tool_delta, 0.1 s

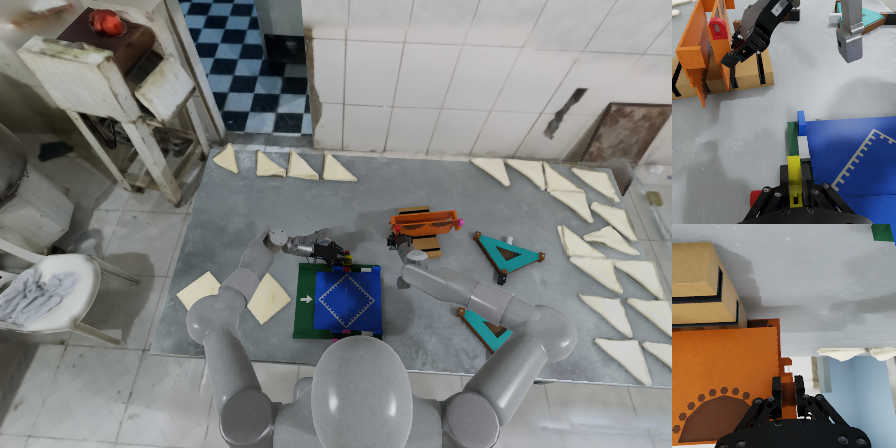R 215 1119 576, -7 67 74, -99 1 -10, 12. L 35 1144 503, 91 42 -2, -2 0 -100, 11. Camera 1227, 0 87 49, 100 0 0

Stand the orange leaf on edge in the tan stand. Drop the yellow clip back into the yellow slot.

R507500502500501500488 L500500500500500500489
